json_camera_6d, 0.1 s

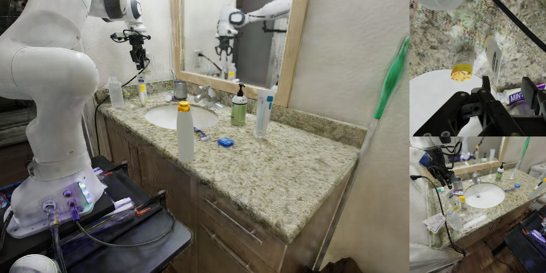R -354 -382 1173, 3 90 44, 18 -44 88, 43. Camera 379, 2 -90 -44
{"arm": {"position": [-0.354, -0.382, 1.173], "rotation": [-0.983, -0.054, 0.176, 0.182, -0.436, 0.881], "gripper": 0.043}}

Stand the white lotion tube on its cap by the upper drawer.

{"arm": {"position": [-0.359, -0.383, 1.175], "rotation": [-0.970, -0.118, 0.214, 0.244, -0.419, 0.875], "gripper": 0.044}}
